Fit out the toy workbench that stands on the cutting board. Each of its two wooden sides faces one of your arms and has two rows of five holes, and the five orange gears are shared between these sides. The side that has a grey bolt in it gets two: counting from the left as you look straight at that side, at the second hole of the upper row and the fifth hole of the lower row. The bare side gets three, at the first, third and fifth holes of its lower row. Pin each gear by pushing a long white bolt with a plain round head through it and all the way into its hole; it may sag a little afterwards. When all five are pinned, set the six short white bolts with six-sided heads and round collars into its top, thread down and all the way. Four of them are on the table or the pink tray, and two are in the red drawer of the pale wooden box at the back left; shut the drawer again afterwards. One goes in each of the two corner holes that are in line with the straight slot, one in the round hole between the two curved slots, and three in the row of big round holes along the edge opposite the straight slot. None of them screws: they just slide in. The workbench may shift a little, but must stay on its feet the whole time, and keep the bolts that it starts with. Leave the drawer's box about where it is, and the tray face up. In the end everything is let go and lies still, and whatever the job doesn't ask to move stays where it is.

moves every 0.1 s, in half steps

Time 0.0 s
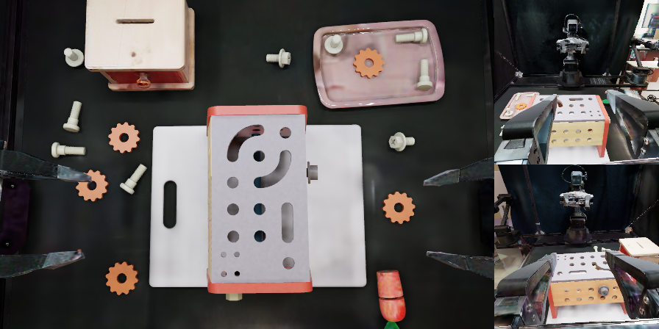C583 R539598247400498498498499600061 L460597247600493498498494400061

R496510499499500494500 L502508497497502505473
R493520500500500488500 L506518494495502508473
R486544500499500476500 L512536489488504518484
R480558501497500467500 L516552482484506528500
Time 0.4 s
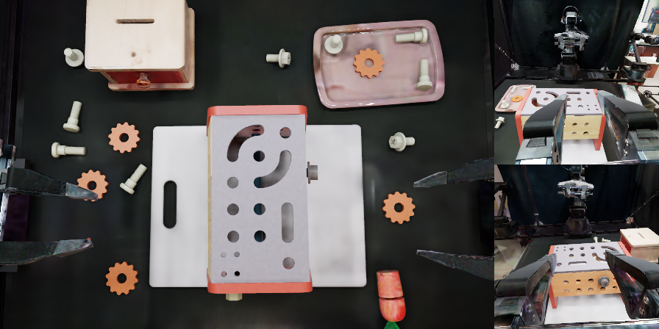C583 R538605247400509498498500600061 L461602246600501496496490401035

R479566503497502460500 L518562480480506535500
R479566503496502459500 L518562480479506536500
R485568505497502457500 L514560483479502536500
R490566505496502459500 L511560483480502537500
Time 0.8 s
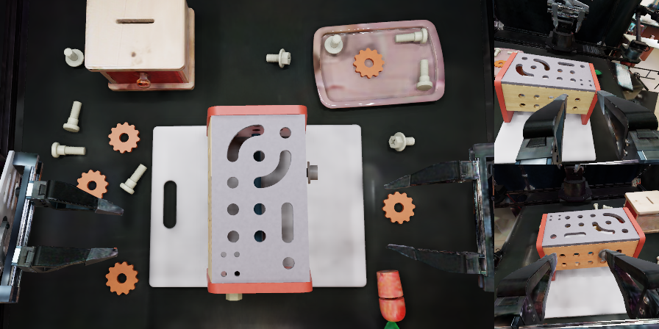C583 R536620247406535499500502600061 L462615242597523492498476403035

R495564504494504458500 L506558487482498536500
R499564504494504458500 L505558489482496536500
R504560505496504459500 L500558493483492537500
R508558505497504457500 L497558493483490537500
